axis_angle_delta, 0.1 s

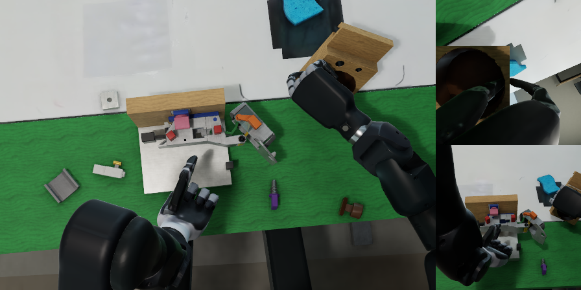R 580 -155 90, 77 3 -64, 26 90 35, 6, tips 7 101 170, 9 128 182, -6 94 121, -25 98 124, -43 98 120. L 420 59 154, 96 -30 0, 1 3 -100, 21, tips 5 116 163, 5 163 167, 14 113 108, 34 116 106, 51 119 104. Camera 306 23 1218, 13 -1 -99, -5 -100 0

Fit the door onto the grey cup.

right position: -0.2 -2.7 -0.3; rotation: -0.57 -0.67 0.48 9.4; gripper: 0.0; thumb: 0.0 0.0 0.0; index: 0.0 0.0 0.0; little: 0.0 0.0 0.0
left position: 0.0 0.0 0.0; rotation: 0.17 -0.38 0.91 0.1; gripper: 2.0; thumb: 0.0 -0.1 0.0; index: 0.0 0.1 0.0
